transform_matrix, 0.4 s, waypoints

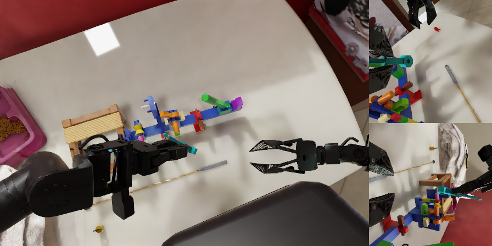R 192 -186 162, 33 88 -35, 94 -32 8, 31. L 279 -6 227, 6 -74 -67, 58 57 -58, 16. Camera 168 29 942, 23 -8 -97, -33 -94 0
right matrix: 0.043 0.944 0.326 0.192 0.357 -0.319 0.878 -0.186 0.933 0.079 -0.351 0.162; gripper: 0.031
left matrix: -0.810 0.583 0.057 0.279 0.360 0.572 -0.737 -0.006 -0.463 -0.577 -0.673 0.227; gripper: 0.016

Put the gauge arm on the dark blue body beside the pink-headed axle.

right matrix: -0.065 0.996 0.057 0.177 0.672 0.001 0.741 -0.338 0.738 0.087 -0.669 0.126
left matrix: -0.482 0.876 -0.010 0.363 0.678 0.366 -0.637 0.059 -0.555 -0.314 -0.770 0.248; gripper: 0.000
